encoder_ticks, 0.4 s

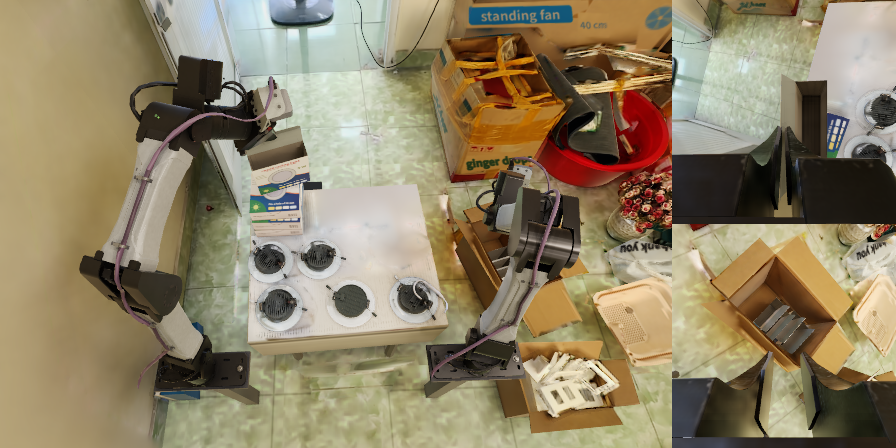R joints -16 113 48 22 22 -2, 392 -490 -23, 55 -54 -63, -50 -82 28, 27. L joints -18 100 119 -62 31 51, 393 115 339, 44 -69 -57, -89 -27 -36, 4. Camera -165 -12 962, 49 1 -87, -3 -100 -2
1863,3336,2594,2302,2293,2026,27,1841,3182,3402,1348,2403,2631,4

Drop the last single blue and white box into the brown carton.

1942,2977,2508,2099,2129,1829,68,1707,3190,3476,1265,2399,2796,1
